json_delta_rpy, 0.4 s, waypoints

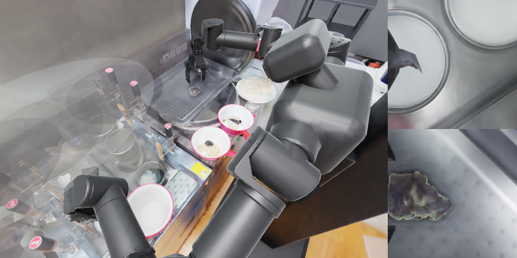R 561 -255 318, 2 -1 -100, 70 71 0, 70. L 419 507 205, 19 -3 -98, -55 -83 -7, 18. Camera 35 453 951, 38 -51 -77, -80 -60 0

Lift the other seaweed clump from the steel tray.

{"right": {"position": {"x": -0.4, "y": -2.1, "z": -55.9}, "rotation": {"roll": -0.2, "pitch": 0.7, "yaw": 1.4}, "grip": 0.60}, "left": {"position": {"x": -2.2, "y": 4.3, "z": -64.8}, "rotation": {"roll": 2.4, "pitch": 6.1, "yaw": 2.1}, "grip": 0.15}}
